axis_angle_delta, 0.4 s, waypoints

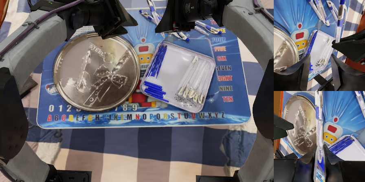R 436 -36 118, 28 70 -65, 32 -71 -63, 11. L 430 57 137, 47 -59 -65, 14 -68 72, 40. Camera 53 8 733, 30 3 -95, 4 -100 -2

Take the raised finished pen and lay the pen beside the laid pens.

right position: 0.9 -6.4 -1.0; rotation: -0.65 -0.31 0.69 15.6; gripper: 0.6
left position: -2.4 4.0 1.7; rotation: 0.99 0.00 -0.11 12.5
